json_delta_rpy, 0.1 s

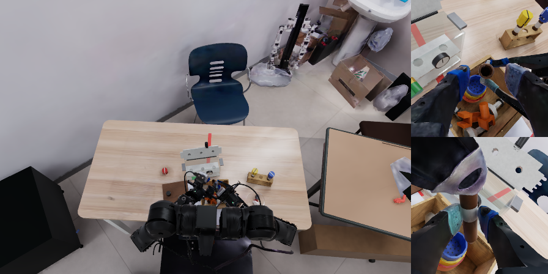R 253 -28 143, 75 63 -20, 65 -65 40, 16. L 246 -8 182, 69 -56 -46, -52 -82 23, 37. Camera -176 15 1324, 50 2 -86, 4 -100 1

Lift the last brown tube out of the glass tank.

{"right": {"position": {"x": 1.6, "y": -0.9, "z": -0.4}, "rotation": {"roll": 0.1, "pitch": 0.4, "yaw": -0.4}, "grip": 0.03}, "left": {"position": {"x": -0.3, "y": -1.0, "z": 0.4}, "rotation": {"roll": -0.2, "pitch": 0.0, "yaw": 0.1}, "grip": 0.43}}
